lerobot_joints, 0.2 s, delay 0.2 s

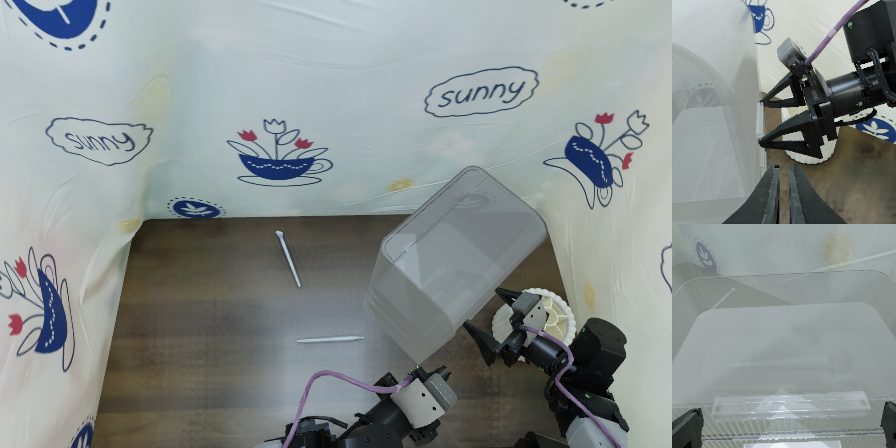R joints -20 52 14 5 -57 -28, 261 -257 167, 72 63 -29, 65 -76 -2, 90. L joints -82 88 49 26 -27 -6, 139 -132 264, 57 -80 -19, -81 -58 0, 5. Camera 60 40 938, 45 -3 -89, -3 -100 2
{"right_j1.pos": -20.3, "right_j2.pos": 51.9, "right_j3.pos": 13.9, "right_j4.pos": 5.2, "right_j5.pos": -57.2, "right_j6.pos": -27.8, "right_grip.pos": 100, "left_j1.pos": -82.0, "left_j2.pos": 87.8, "left_j3.pos": 49.5, "left_j4.pos": 25.9, "left_j5.pos": -27.5, "left_j6.pos": -5.6, "left_grip.pos": 5}

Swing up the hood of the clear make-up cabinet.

{"right_j1.pos": -19.7, "right_j2.pos": 52.2, "right_j3.pos": 12.7, "right_j4.pos": 9.0, "right_j5.pos": -57.0, "right_j6.pos": -25.9, "right_grip.pos": 100, "left_j1.pos": -82.0, "left_j2.pos": 87.8, "left_j3.pos": 49.5, "left_j4.pos": 25.8, "left_j5.pos": -27.5, "left_j6.pos": -5.6, "left_grip.pos": 5}
